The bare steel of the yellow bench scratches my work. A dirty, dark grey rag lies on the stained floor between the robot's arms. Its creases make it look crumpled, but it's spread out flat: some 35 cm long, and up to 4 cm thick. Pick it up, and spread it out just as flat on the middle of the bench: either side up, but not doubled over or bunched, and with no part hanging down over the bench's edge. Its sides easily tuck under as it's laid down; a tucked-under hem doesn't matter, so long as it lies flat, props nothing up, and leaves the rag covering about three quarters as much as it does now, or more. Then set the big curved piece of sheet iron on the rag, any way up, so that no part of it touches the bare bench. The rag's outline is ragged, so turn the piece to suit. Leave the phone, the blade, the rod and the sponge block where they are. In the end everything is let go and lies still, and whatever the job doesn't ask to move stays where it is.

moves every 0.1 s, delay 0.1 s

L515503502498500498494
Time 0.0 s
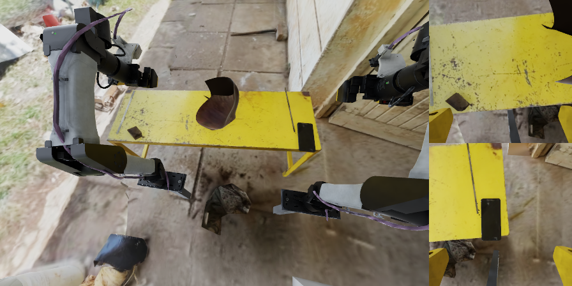C563 R603604335507590543599500485094 L428601362507588547599501484094

L529506505496499496494
L539508506495498494500
L540509508494495493493
L538507509494493493493
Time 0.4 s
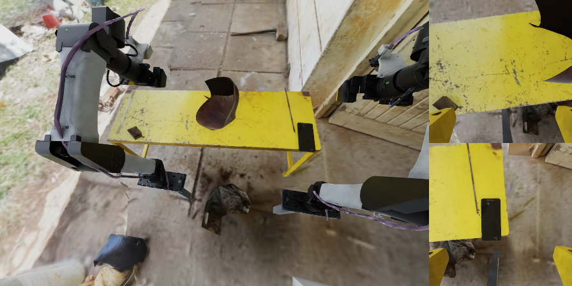C563 R603604335507590543599500485094 L439603363513590542598496480086

L537506509494493493500
L538504510495493493493
L539503510496493493493
L539502510496493493500
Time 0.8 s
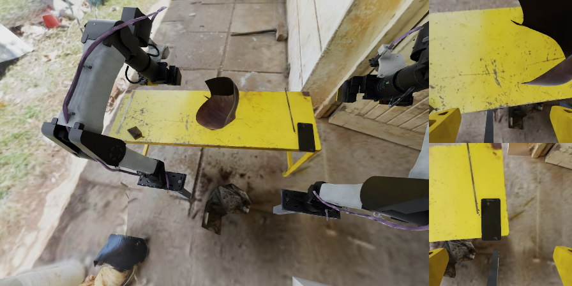C563 R603604335507590543599500485094 L451606365517592536598489482078

L539503511495493493493
L540504512495493493493
L539506511495493493500
L540507510495494493494
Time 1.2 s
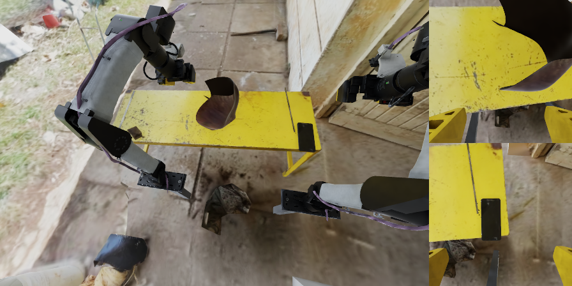C563 R603604335507590543599500485094 L464609368521593532598483486070

L541507511495494493494
L541507512495495493500
L542508513494495493494
L542510513494495492494
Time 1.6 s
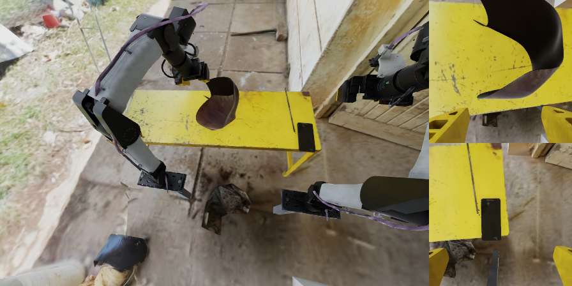C563 R603604335507590543599500485094 L479613371525593527597477490062

L541510512494496493500
L541512512494496493494
L541512513494497493494
L538512513495497493500
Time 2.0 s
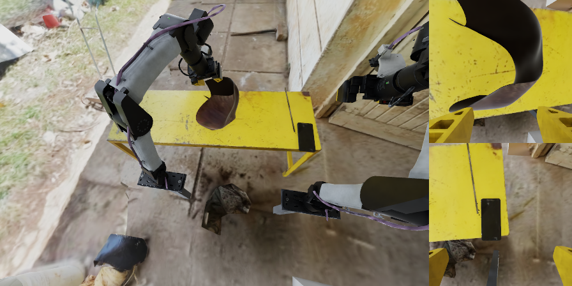C563 R603604335507590543599500485094 L490617375528593523596472494055

L527508509496497495500
L523506507496497496495
L521503506497498496495
L520504506497498496500
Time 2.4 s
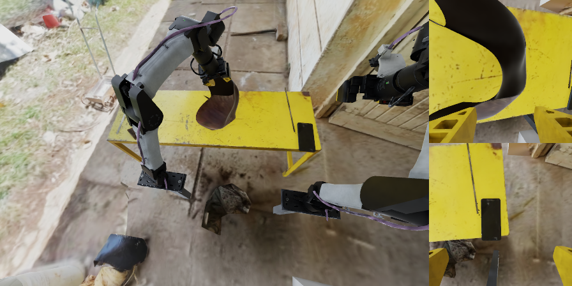C563 R603604335507590543599500485094 L499621379532593520595468497050

L518507504496499497500
L515507503496499498500
L513505503497499498500
L511504502497499498500
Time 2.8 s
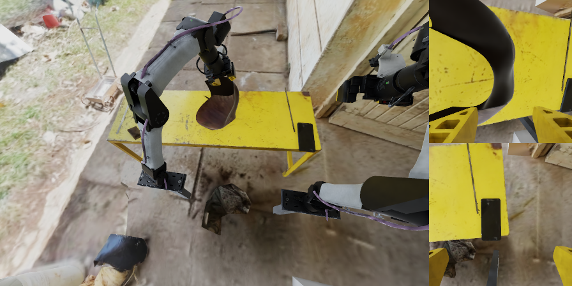C563 R603604335507590543599500485094 L504623381534592519594466498049

L511503502497499498500
L511503502497499498500
L511504501497500499500
L507504499497500499500
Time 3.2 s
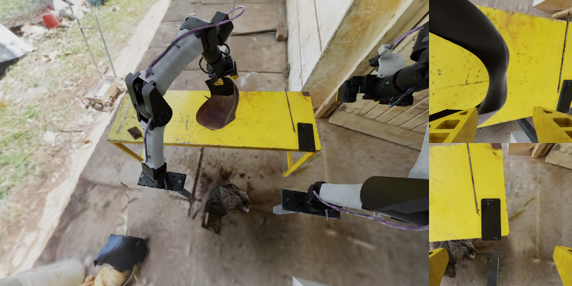C563 R603604335507590543599500485094 L507624382536592518593464499049

L505503498
L502503498
L502503498
L502503498
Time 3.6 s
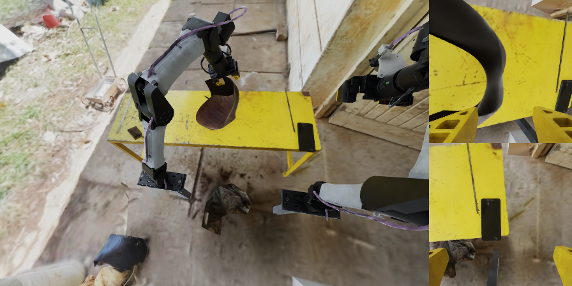C563 R603604335507590543599500485094 L507624382536592518593463499049

L502503498
L501503499
L501502499
hold
hold
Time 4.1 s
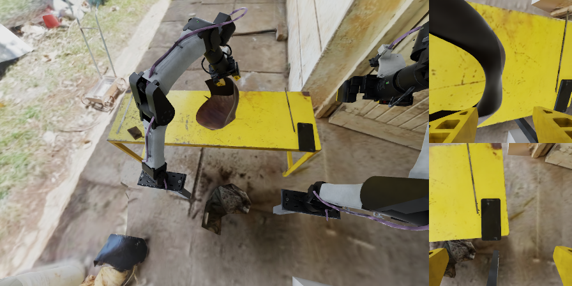C563 R603604335507590543599500485094 L508625382536592517593463500049

L499500498
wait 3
L504514500499502501500
L508526501498504501500
L508529501498505501500
